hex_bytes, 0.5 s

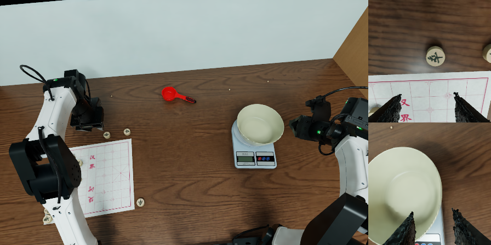R 349 635 353, -19 74 65, 96 27 -3, 32. L -342 717 393, 0 100 4, 99 -1 10, 39. Camera 813, -2 87 50, 100 2 0

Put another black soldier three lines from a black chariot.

800800800800800800A658008098BB8008017FF925
